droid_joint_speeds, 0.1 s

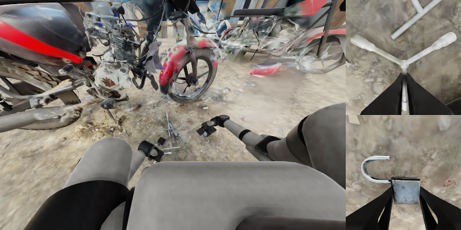R joints -19 26 -27 -69 -61 -18 -68, 518 -214 58, -1 2 -100, 86 52 0, 43. L joints 23 41 -17 -129 15 70 -3, 333 164 56, 21 -14 -97, -48 -87 2, 7. Torso joints 31. Base. Camera 63 60 747, 70 0 -72, 0 -100 0

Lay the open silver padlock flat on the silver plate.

[0.01, 0.06, 0.00, 0.00, 0.00, 0.02, 0.00, 1.00, 0.03, 0.01, 0.00, 0.01, 0.00, 0.00, 0.00, 1.00, 0.000, 0.000, 0.000, 0.00]
